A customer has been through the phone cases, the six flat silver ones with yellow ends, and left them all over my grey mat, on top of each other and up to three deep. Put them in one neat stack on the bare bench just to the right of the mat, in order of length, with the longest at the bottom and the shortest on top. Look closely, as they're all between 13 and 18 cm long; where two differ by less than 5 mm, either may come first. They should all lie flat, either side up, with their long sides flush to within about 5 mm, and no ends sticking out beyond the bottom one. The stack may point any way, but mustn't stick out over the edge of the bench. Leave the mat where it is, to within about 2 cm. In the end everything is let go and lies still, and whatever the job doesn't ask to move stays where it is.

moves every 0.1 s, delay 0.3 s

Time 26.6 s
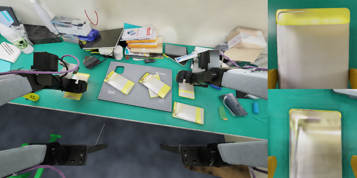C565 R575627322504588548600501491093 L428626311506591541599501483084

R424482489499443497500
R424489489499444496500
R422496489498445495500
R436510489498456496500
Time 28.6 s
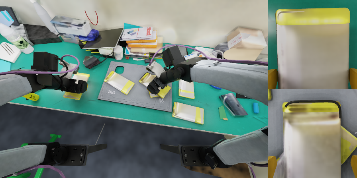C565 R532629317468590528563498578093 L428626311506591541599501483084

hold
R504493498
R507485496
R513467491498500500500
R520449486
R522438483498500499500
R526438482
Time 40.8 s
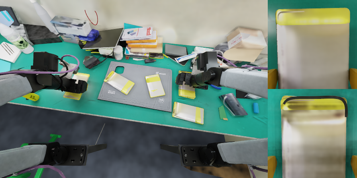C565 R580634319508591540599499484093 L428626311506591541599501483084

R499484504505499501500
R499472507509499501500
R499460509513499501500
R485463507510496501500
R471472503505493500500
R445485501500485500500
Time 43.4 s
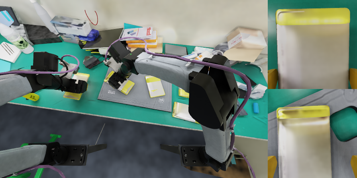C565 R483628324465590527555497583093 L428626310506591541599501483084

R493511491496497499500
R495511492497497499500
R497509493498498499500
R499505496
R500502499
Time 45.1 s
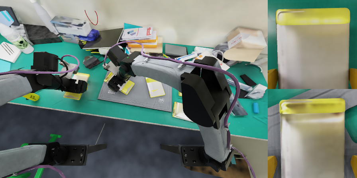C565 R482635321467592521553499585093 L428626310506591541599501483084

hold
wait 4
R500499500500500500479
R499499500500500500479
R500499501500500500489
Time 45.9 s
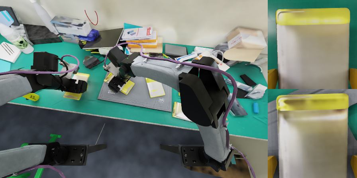C565 R482635321467592521553499585093 L428626310506591541599501483084

R500499501500500500489
R500499501501500500489
R498487502502500502490
R497474503504500504490
R496459504506500506490
R494443505509500509490
R509439506509504508490
R523439507508507508490
R553452505506515505490 L509500500
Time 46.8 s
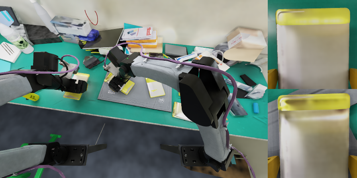C565 R482634321467592521553500585084 L428626310506591541599501483084

R577471504504523503490 L518499500
R594483508503532502490 L540498500
R596484513504538502490 L557497499500497499490
R593481516507542503490 L569496500501494499490
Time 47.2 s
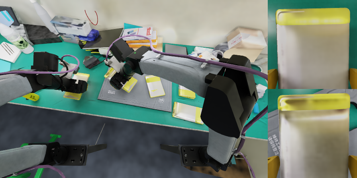C565 R492622318465590525558499582084 L429626310506591540598501482084

R592480515508544503490 L572495503501490499490
R594482513507546502490 L573495506501488499490
R596484511506546501490 L572497506500486500490
R597486511507545502490 L572497506501485499490
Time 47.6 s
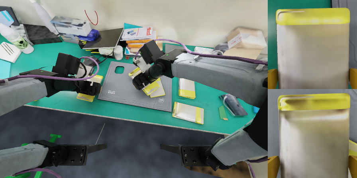C565 R527622318480592533585500552084 L456624309510591540597500477084

R599488509508543502490 L574496508503485498490
R596492509509538501490 L571497508504486497490
R590494511511533501490 L568499508504487497490
R569503510512524500490 L550508507503489498490
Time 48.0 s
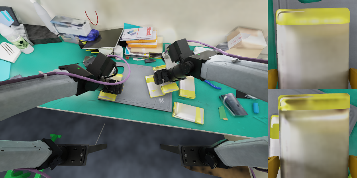C565 R552621319493592538599500517084 L480623309510590542598498480084

R550510508512517499490 L535516506502491499490
R527510506509510499490 L514521504500492502490
R514506508507506498490 L505521505500493504490
R510503507505505498490 L501517504500495504490
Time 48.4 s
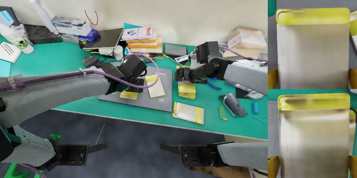C565 R576626319504592540599501489084 L501623310512589544599494486084

R510508502502505498490 L499515502500497505490
R510510498499504498490 L497514500499498505490
R511511496498505498490 L495515498499498506490
R511508496500505498490 L496513498499498506490
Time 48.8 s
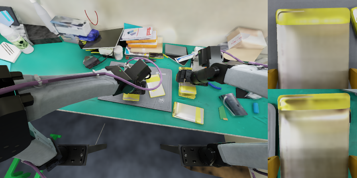C565 R577628320504591541599501489084 L501628310508590543599496490084

R510505497501504498490 L496512498499498505490
R511503498501504498490 L496511498499498505490
R510503498501504498490 L497510499499498505490
R510503498501505498490 L497510499499498505490
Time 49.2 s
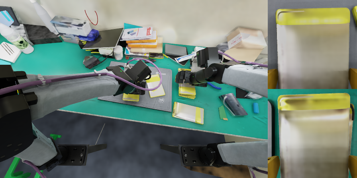C565 R577629320504592540599501489084 L501629310507590542599497490084

R510503498501505498490 L497510499499498505490
R509502499501504498490 L498508499500499504490
R508500500502504498490 L499502501
R505498502502503498490 L500498502
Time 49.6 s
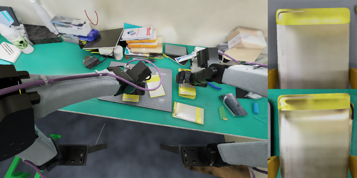C565 R578630319505592539599500488084 L500632309504591541600500491084

R502498502 L501498502
R501497502
R500498501
R499498501
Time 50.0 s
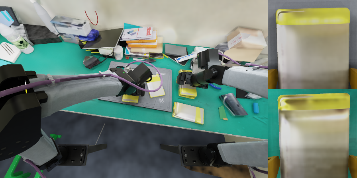C565 R579631319507592539599498485084 L500632309503591542600501491084

R499498500
R499498500
R499498500
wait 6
L499503499
L499505499499500501490
R499501500 L499507499
R500503499499499500490 L499508499
R500505499 L499506499499500501490
R500506498498500500490 L499504499
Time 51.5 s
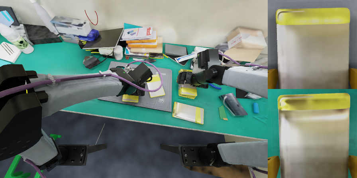C565 R579631319508591540599498484084 L500633309502591541600502491084

R499506498498499500514 L499503499499500500514
R499506498498499500510 L500502500499500500509
R500506498498499500508 L500502500500500500507
R500506499 L500501500
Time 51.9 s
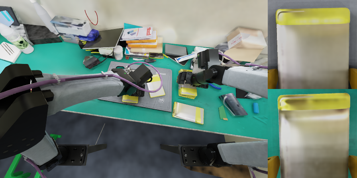C565 R579631319508591540599498484089 L499634309501591541600503491088

R499506498 L499501499
R499506498 L499502499
R499496501501499501500 L501490501502500498500
R499486503505500501500 L503478503504500495500
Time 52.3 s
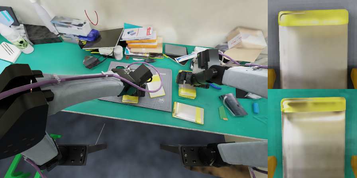C565 R579630319508591541599498484093 L499634309501591541600503491091

R499474505509500501500 L505465504506500492500
R499462507513500501500 L506451505508500490500
R497463492511489501500 L494441504508499490500
R494473475506479501500 L481439502506499492500
R492488458501463499500 L457440497504499496500
R489498449498452498500 L437444492501499500500
R485505445496443497500 L423449487499499502500
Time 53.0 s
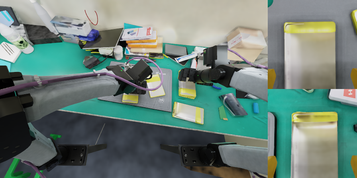C565 R579620318505586551599500490093 L500622310508588547600495492091

R481506444496438497500 L421452483498501503500
R478507445497435496500 L423455480497502503500
R477507443498434496500 L425457478496503504500
R477511439499433495500 L426459476496504504500
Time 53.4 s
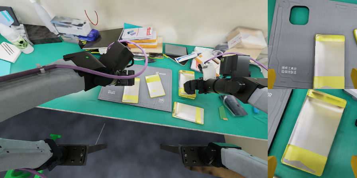C565 R580620303485587546592495539093 L477601311506585552600494498091

R478515436499434495500 L428458476496505503500
R479524444500444496500 L431453478497505502500
R482531454501455498500 L434448479499506501500
R485526467498471502500 L437449478499507501500
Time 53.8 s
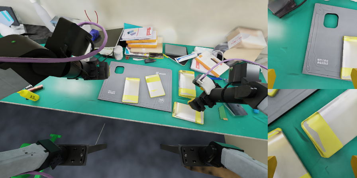C565 R578623291472590533559489580093 L454590308500587550600498503091

R488517479496483504500 L439451476498508500500
R490506490497491505500 L450458477498509500500
R491503492497495506500 L461464478499511499500
R491501493498496506500 L478478482498512498500
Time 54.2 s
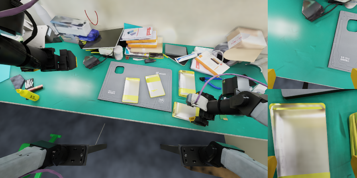C565 R575631281467592521528489595093 L429574306495586550600501509091

R491501493497497506500 L488487487497511498500
R491501494497498506500 L499494491498510497500
R491500494497498506500 L505496493499508497500
R492500495498499506500 L507496494501507497500
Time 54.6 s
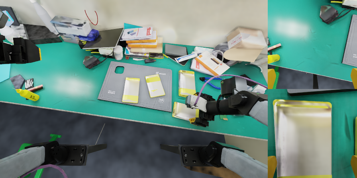C565 R575632280466592519525489596093 L415563302495587549600502506091

R494499495498499504500 L507495496502505497500
R496500495498500503500 L506494497502504497500
R498501495 L505494498502504497500
R499501495 L504494498502503498500
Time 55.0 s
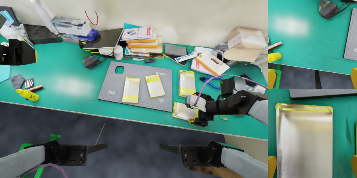C565 R574632280463591519524490597093 L415564301497588547600502503091

R500501495 L503496499502502498500
R501501497 L502498499
R501501498 L501498498
L500498498
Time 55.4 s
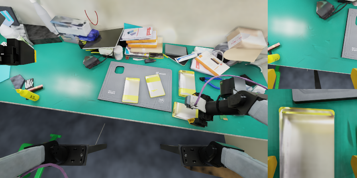C565 R573632280461590518524491597093 L416563301500588548600500500091

L500499498
L500499498
hold
hold
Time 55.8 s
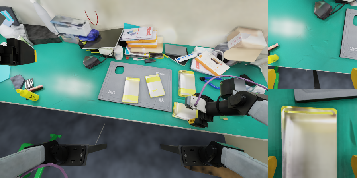C565 R573632279461591517524492597093 L416563301501587549600499499091

hold
L499502501
L499502501
L499502501
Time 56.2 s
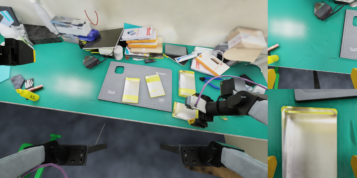C565 R573632279461591517524492597093 L416562300501587550600499499091

R501500503 L499502501
R502500505 L499502501
R502500505 L500502501
R502498506
R502497507
R502496507
R502496507
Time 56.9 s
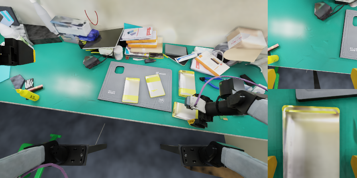C565 R573633278461591515524494597093 L416562300501587550600499499091

R502497507
R502497507
R502497507
R502496507
R501497506
R501498504
R501499502
R501499502
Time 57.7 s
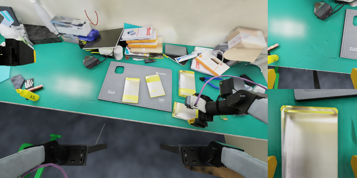C565 R573633280461591516524493597093 L416562300501587549600499499091

R501499502
R501499502
hold
hold
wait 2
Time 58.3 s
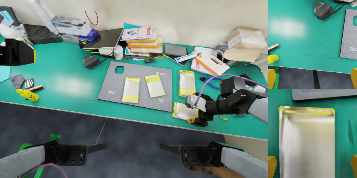C565 R573632280461591517524493597093 L416562300501587549600499499091

R499506497496500500500
R499511494493500501500
R498514492491500502500
R498514491491500502500
R498511492492500501500
R498509492493500501500
R499506493495500501500
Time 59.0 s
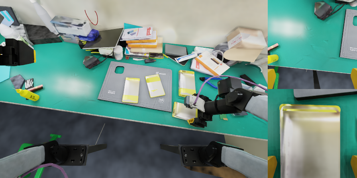C565 R573636279460591510524500597093 L416562300501587549600499499091

R499504495496500500500
R499503496
R499503496
R499503496
